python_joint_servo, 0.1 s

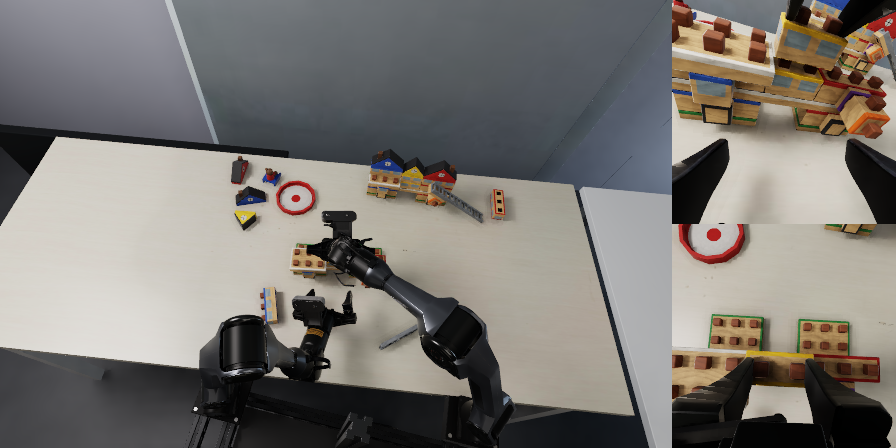R joints 60 118 -101 -23 59 59, 347 57 156, 51 3 -86, 5 -100 -1, 45. L joints -81 100 -26 -72 -62 -1, 249 70 72, 91 -17 -37, -5 -95 30, 97. Camera -120 43 1056, 51 3 -86, 10 -99 3
right.servo_j([1.052, 2.067, -1.755, -0.405, 1.035, 1.034])
right.gripper.move(0.045)
left.servo_j([-1.411, 1.749, -0.455, -1.263, -1.076, -0.026])
left.gripper.move(0.097)

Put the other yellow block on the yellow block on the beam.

right.servo_j([1.053, 2.077, -1.757, -0.408, 1.034, 1.037])
right.gripper.move(0.034)
